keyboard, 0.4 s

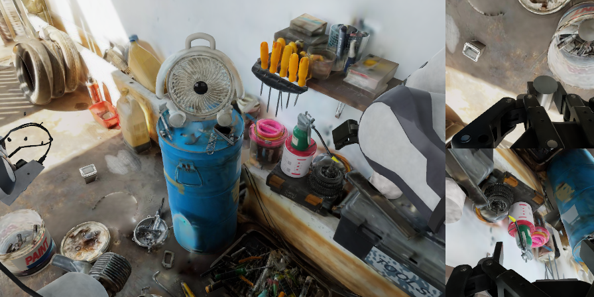R 290 411 471, -5 87 49, -100 -2 -6, 88. L -635 767 651, -14 90 41, -47 30 -83, 26. Camera 1150, 2 67 74, 100 -2 0

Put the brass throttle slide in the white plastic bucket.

L> a30 f37 s5 x26
